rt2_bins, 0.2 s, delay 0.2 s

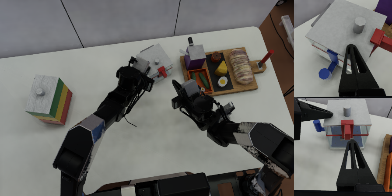R 384 -80 128, 90 36 -25, 37 -93 -2, 0. L 460 4 110, 70 -55 -46, -62 -79 0, 0. Camera 71 65 922, 32 -5 -95, -15 -99 0

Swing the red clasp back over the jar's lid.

0 123 111 145 129 127 121 73 117 148 135 127 125 140 147
